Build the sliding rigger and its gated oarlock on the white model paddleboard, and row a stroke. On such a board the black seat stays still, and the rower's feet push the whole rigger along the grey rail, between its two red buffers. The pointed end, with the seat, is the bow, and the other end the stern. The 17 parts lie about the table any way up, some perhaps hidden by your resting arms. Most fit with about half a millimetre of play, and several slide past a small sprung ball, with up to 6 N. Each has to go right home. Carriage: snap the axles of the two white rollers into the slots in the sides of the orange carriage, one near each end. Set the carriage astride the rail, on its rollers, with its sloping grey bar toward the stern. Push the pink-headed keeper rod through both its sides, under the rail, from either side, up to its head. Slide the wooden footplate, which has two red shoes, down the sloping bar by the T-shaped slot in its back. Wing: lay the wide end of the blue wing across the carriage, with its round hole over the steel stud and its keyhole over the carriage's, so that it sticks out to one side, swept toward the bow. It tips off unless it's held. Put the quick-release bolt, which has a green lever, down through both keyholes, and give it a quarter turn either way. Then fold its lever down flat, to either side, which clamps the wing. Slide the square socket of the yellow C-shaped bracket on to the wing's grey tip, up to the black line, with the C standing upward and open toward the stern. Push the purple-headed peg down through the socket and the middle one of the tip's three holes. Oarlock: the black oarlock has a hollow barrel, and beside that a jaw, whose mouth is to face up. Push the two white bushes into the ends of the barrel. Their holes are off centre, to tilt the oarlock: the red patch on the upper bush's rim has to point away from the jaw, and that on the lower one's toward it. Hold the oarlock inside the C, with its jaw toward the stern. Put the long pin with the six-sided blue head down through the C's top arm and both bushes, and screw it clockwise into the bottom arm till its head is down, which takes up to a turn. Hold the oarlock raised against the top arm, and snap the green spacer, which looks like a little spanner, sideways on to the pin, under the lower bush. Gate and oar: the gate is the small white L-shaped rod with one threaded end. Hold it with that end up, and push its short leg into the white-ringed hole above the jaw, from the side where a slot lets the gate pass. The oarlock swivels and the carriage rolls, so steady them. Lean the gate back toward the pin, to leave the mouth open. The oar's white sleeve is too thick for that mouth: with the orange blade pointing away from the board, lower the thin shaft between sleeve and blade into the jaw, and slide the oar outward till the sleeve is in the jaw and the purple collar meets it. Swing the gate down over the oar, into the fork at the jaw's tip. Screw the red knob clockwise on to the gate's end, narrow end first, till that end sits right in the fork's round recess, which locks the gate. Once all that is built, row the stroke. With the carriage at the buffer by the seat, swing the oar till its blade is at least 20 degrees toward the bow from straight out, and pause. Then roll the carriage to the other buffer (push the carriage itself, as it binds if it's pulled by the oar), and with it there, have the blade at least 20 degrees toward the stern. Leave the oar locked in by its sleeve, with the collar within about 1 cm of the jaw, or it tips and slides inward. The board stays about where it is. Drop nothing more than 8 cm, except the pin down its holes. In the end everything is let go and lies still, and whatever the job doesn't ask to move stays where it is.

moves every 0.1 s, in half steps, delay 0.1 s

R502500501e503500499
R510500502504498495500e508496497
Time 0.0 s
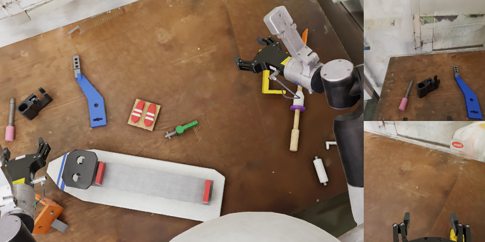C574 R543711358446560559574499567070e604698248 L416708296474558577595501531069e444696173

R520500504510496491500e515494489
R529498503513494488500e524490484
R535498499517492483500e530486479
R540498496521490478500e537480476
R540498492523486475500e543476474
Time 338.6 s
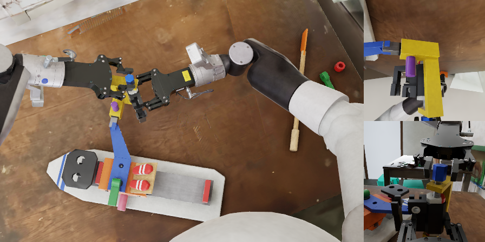C574 R475710326407497464464494593046e583678297 L477690329586551512487500599030e423629245

L502496501502472501500
L496492494502468501500
L498492495502466501500
L498494495500468500500
L498494495500468500500
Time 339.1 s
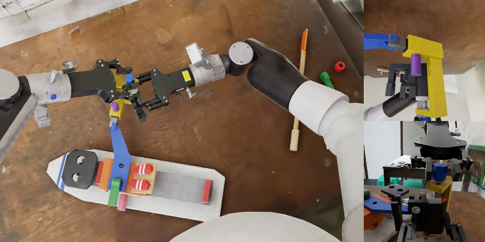C574 R475710326407497464464494593046e583678297 L477690330579551535460498592030e415623236

L500494496503466499500
L500494494503468499500
L500496496500468500500
L501494496500466500500
L502494494502468501500
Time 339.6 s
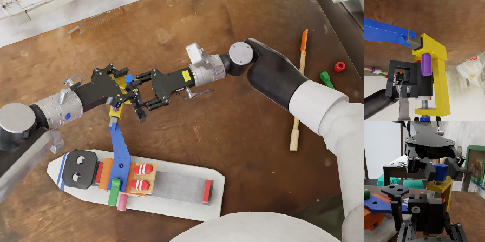C574 R475710326407497464464494593046e583678297 L476690330561550562430497572030e409619227

L504494495502468501500
L503494499503466499500
L506494496501468498500
L504498495501468498500
L506500496500468500500
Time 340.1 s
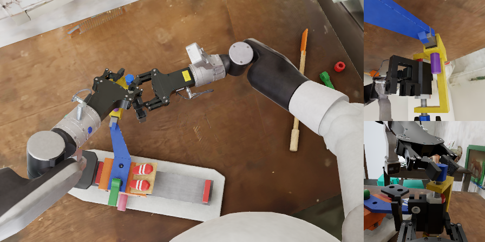C574 R475710326407497464464494593046e583678297 L475689330537549579411495545030e407619224

L509500495500484500500
L510500495
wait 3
L502498501
L500496500
L500496500498500499495
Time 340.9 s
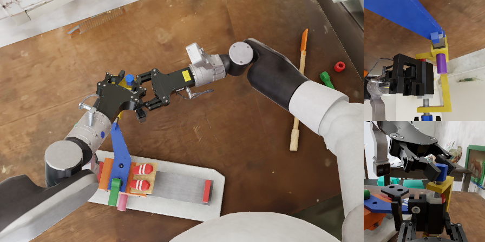C574 R475710326407497464464494593046e583678297 L476689330532549581408495539030e408620225

L500496500500500500495
L499494502502500501490
L499496502500500500490
L499498502500500500490
L499498502500500500491
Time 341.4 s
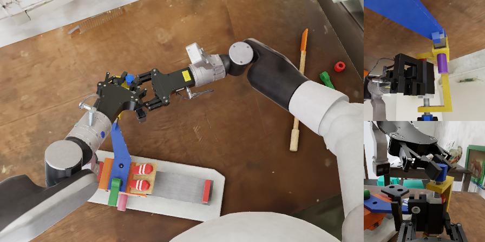C574 R475710326407497464464494593046e583678297 L476689330532550581408495539019e408620225

L499498502500500500495
L499498502500500500495
L499498502500500500495
L499498502500500500505
L500498500500514500500
L500498500500530500500
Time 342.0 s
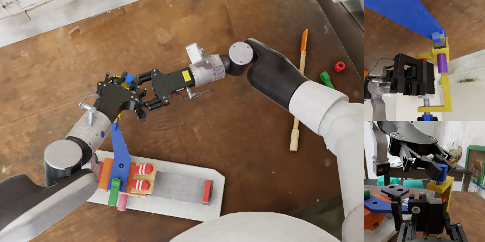C574 R475710326407497464464494593046e583678297 L477689330535550579410496543019e408620225

L498498499500534500500
L497498501498532499500
L497500501498532499500
L497500501500534500500
L497500501500534500500
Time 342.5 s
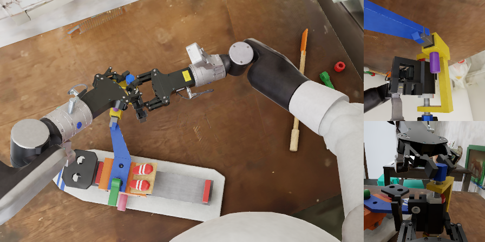C574 R475710326407497464464494593046e583678297 L477689329559550563429497570019e408619225

L497504501500534500500
L499504502499532502500
L499504502497532501500
L499504502498534499500
L499506502500534500500
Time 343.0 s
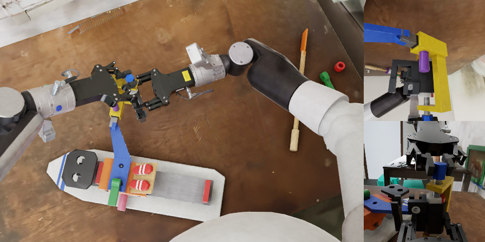C574 R475710326407497464464494593046e583678297 L477689329577550540455498589019e413621233

L499506502500534500500
L499506502498534499500
L499506502497532501500
L501506503497532501500
L501506503500518500500
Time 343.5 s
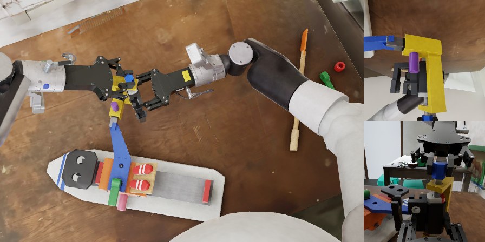C574 R474710326407497464464494593046e583678297 L477688328585551513486499599019e421627244

L500508504
hold
hold
hold
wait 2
L500502500500500500514
